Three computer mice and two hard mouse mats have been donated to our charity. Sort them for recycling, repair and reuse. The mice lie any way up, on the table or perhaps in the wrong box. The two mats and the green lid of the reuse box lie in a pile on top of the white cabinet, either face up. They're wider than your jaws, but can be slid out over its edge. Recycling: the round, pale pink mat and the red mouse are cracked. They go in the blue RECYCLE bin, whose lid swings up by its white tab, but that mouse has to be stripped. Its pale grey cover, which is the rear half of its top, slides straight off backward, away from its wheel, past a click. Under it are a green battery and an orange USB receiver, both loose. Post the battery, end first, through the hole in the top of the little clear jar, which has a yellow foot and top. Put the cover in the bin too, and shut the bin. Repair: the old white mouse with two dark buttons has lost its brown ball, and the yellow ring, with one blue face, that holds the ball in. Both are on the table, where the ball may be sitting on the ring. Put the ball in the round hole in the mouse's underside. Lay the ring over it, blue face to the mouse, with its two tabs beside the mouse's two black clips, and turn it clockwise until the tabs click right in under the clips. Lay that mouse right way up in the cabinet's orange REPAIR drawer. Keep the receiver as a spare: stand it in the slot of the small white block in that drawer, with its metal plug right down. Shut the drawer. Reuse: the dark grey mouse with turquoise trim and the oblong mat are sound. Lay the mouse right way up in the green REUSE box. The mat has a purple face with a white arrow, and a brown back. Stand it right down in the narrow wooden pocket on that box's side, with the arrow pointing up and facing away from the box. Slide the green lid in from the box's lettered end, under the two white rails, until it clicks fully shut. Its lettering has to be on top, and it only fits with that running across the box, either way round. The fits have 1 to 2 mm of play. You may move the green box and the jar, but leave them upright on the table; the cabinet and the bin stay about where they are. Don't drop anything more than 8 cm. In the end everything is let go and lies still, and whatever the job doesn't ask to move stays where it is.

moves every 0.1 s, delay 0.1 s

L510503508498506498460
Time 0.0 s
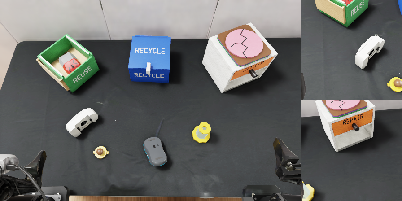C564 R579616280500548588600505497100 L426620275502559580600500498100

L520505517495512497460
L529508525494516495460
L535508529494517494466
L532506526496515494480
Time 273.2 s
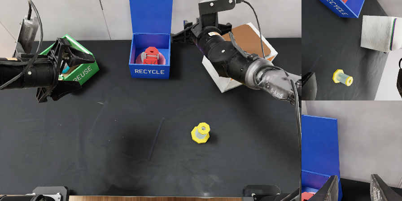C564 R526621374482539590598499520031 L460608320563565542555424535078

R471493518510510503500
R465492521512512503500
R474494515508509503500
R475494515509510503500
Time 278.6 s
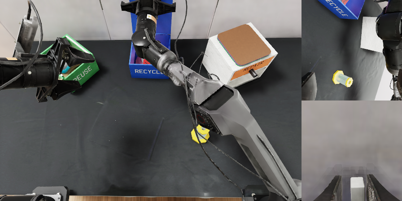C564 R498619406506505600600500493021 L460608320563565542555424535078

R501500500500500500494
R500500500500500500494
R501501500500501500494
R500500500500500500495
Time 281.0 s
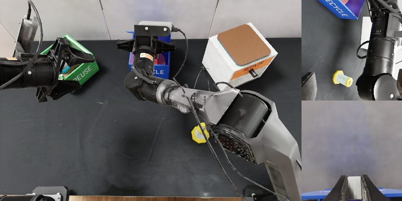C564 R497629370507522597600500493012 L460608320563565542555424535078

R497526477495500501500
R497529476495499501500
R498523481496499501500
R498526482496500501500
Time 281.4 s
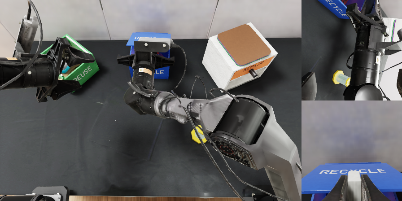C564 R496637364507526596600500493012 L460608320563565542555424535078

R498527485496500501500
R498527485497500500500
R498527487497500500500
R498523489497500500500
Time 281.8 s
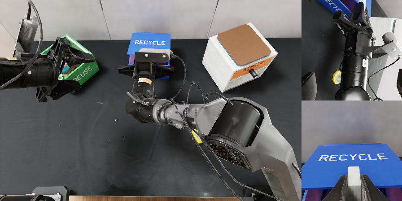C564 R496645360507530595600500493012 L460608320563565542555424535078

R498519491
R499516493
R499514493498500500500
R499513494
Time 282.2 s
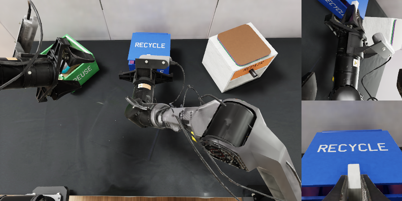C564 R496649359507532595600500493012 L460608320563565542555424535078

R499512494
R499513494498499500500
R499513494
R499511495
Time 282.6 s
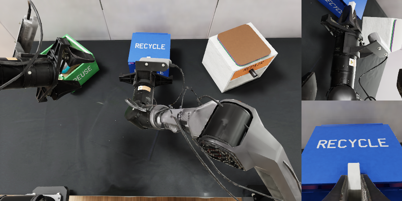C564 R496652359507533594600500493012 L460608320563565542555424535078

R499510495
R500508495
R500506495
R500505496
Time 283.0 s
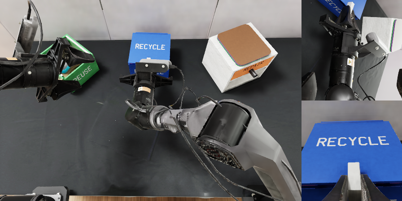C564 R496653358507533594600500493012 L460608320563565542555424535078

R499505496
R499504496
R499503497
R499503497
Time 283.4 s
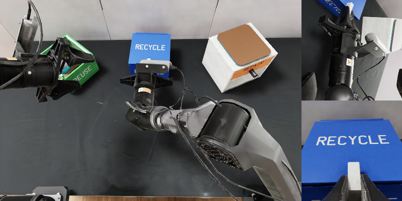C564 R496654358507533594600500493012 L460608320563565542555424535078

R499502498
hold
hold
hold
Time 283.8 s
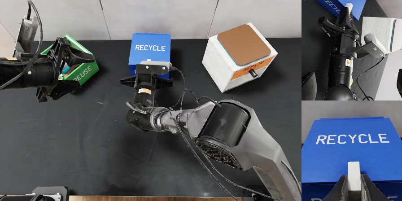C564 R496655358506534594600500493012 L460608320563565542555424535078

hold
R499499499500500500540
R499499500500500500540
R500498501500500501540
R503496504501501501540
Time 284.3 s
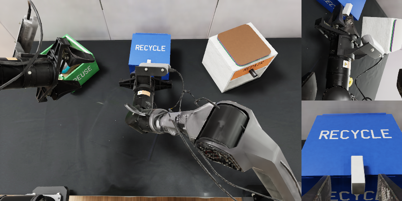C564 R495656356506535594600499494058 L460608320563565542555424535078

R503496504501501501540
R503496504501501500523
R502496503501501500507
R501496502
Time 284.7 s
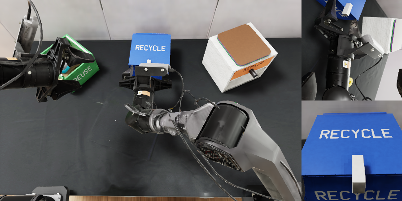C564 R495656356506535594600499494098 L460608320563565542555424535078

R501496502
R501497502
R500497502
R500497501
R499493486
R498489471
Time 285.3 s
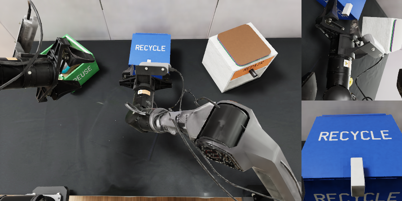C564 R495655357506535594600500494098 L460608320563565542555424535078

R499490472
R503488470497496499500
R510487470493492498500
R518487478490487497500
